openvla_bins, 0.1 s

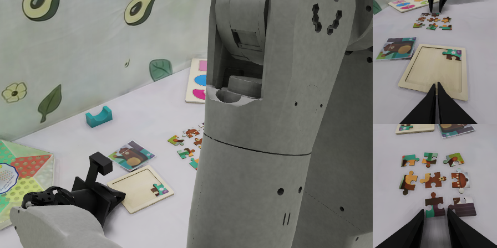R 90 10 1320, -58 81 5, -56 -44 70, 35. L -140 153 1130, 61 -4 79, 73 43 -54, 3. Camera 823, 0 -80 -61

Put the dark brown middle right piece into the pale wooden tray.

128 129 128 128 128 128 103 128 128 128 128 128 128 11
